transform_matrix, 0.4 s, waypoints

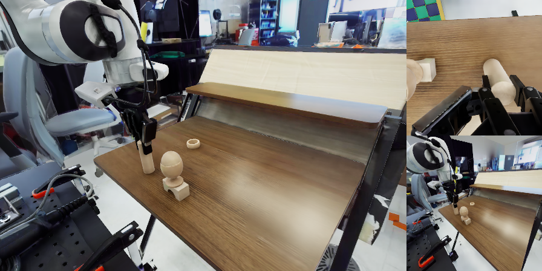R 499 88 76, 0 0 -100, 1 100 0, 30. Camera 286 -385 334, 60 67 -43, 72 -69 -7
matrix: -1.000 0.008 0.000 0.499 0.008 1.000 -0.001 0.088 0.000 -0.001 -1.000 0.076; gripper: 0.030

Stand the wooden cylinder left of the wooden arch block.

matrix: -1.000 -0.002 0.002 0.499 -0.002 1.000 0.001 0.088 -0.002 0.001 -1.000 0.076; gripper: 0.069
